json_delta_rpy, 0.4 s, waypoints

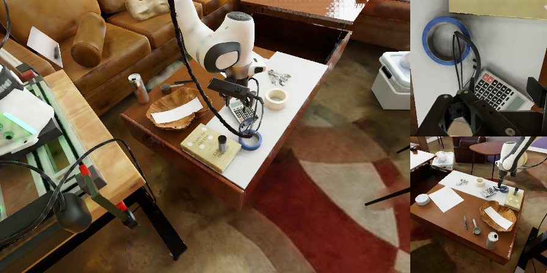R 587 -191 115, -1 0 -100, -26 96 0, 73. Camera 149 -591 699, 35 51 -79, 76 -65 -9

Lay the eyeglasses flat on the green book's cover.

{"arm": {"position": {"x": 15.4, "y": -34.3, "z": -12.0}, "rotation": {"roll": 0.4, "pitch": -0.3, "yaw": 1.1}, "grip": 0.85}}
